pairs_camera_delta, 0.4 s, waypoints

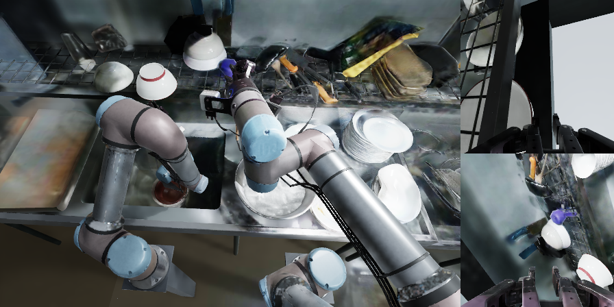R 3 -217 660, -20 -65 74, -45 73 51, 27. L -317 -197 980, -35 -76 -55, -7 60 -80, 21. Camera 1002, -1 -55 -83

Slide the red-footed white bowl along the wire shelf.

R: position x=+0 y=+0 z=+0 rotation rx=+0.0 ry=+0.0 rz=+0.0 grip=-1 | L: position x=+1 y=-28 z=+14 rotation rx=+0.2 ry=+0.1 rz=-0.1 grip=+1
